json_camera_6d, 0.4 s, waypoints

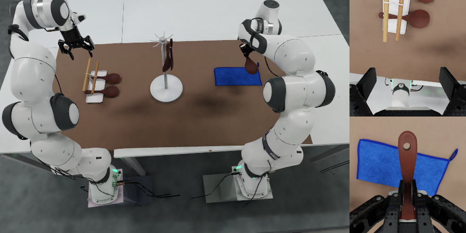R 424 -369 1252, -1 37 93, 97 -22 10, 15. L -455 -290 1048, 5 60 80, 98 -17 7, 88. Camera 1156, -2 -43 -90
{"right": {"position": [0.424, -0.369, 1.252], "rotation": [-0.245, -0.901, 0.357, 0.969, -0.225, 0.099], "gripper": 0.015}, "left": {"position": [-0.455, -0.290, 1.048], "rotation": [-0.173, -0.784, 0.597, 0.984, -0.167, 0.066], "gripper": 0.088}}

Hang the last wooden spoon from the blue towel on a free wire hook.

{"right": {"position": [0.338, -0.392, 1.187], "rotation": [-0.706, -0.697, 0.130, 0.699, -0.654, 0.290], "gripper": 0.000}, "left": {"position": [-0.455, -0.290, 1.048], "rotation": [-0.173, -0.784, 0.597, 0.984, -0.167, 0.066], "gripper": 0.088}}
